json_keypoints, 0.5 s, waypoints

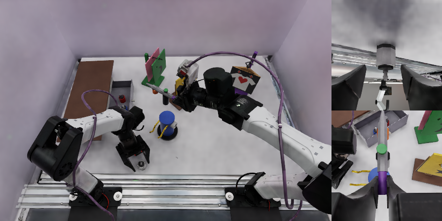R 286 -11 257, 51 78 -37, 84 -55 0, 13. L 119 135 38, -31 -17 -93, 54 -84 -2, 60. Camera -133 7 827, 54 2 -84, 1 -100 -3
{"right": {"points": [225.1, -104.7, 302.3, 272.0, -2.4, 257.4, 299.6, -20.3, 257.4]}, "left": {"points": [156.2, 155.6, 149.9, 140.3, 101.1, 36.9, 97.4, 168.4, 38.6]}}

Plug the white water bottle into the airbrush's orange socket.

{"right": {"points": [225.2, -104.6, 302.4, 277.4, -5.9, 257.4, 294.2, -16.8, 257.4]}, "left": {"points": [158.3, 155.4, 142.2, 144.9, 100.1, 29.3, 102.0, 167.4, 29.6]}}
